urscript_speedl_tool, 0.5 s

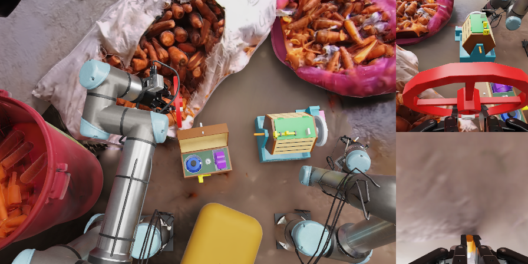R 715 1238 250, 43 81 39, -67 0 74, 11. L -79 890 319, 58 81 4, 8 -1 -100, 33. Camera 1256, 1 97 24, 100 -1 0

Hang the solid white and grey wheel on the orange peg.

speedl(in_tool([0.000, 0.001, -0.067, 0.00, 0.00, 0.00]), a=5) # right
rq_move(171) # right
speedl(in_tool([0.000, 0.000, 0.000, 0.00, 0.00, 0.00]), a=5) # left
rq_move(255) # left
